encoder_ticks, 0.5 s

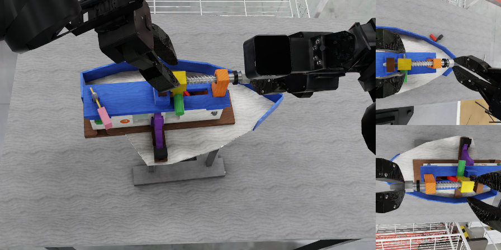R joints -72 -63 66 -130 -5 56 63, 490 -181 296, 38 29 -88, 91 6 42, 12. L joints -90 25 -74 -95 49 69 -49, 486 -41 317, 2 -49 -87, -100 -5 1, 36. Camera 153 3 867, 40 -10 -91, -6 -99 8
1229,1327,2803,571,1994,2690,2768,12,1026,2337,1203,967,2609,2830,1496,36

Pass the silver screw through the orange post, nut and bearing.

1121,1476,2868,838,2004,2639,3043,0,1025,2337,1206,966,2610,2826,1494,36
